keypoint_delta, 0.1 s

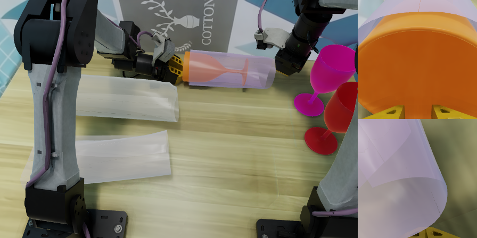R 267 499 479, -1 99 14, 57 -11 81, 0. L -5 532 510, 97 26 -5, -6 5 -100, 19. Camera 551, -3 84 55, 100 3 0

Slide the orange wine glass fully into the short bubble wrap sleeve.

R499500500498499499498500499 L526489501503497508501496499
